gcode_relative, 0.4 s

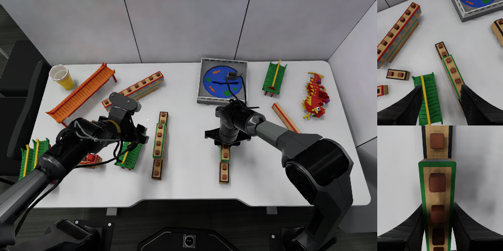R 302 -113 60, -2 -1 -100, -6 -100 2, 31. L 298 167 203, 48 -22 -85, -42 -91 -1, 51. Camera 2 -5 852, 42 2 -91, 1 -100 -2

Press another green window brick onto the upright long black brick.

T1 G91 G1 X1.0 Y1.2 Z-0.3 A0.5 B0.2 C0.1 S0.0
T2 G91 G1 X0.0 Y0.0 Z0.0 A0.0 B0.0 C0.0 S51.7
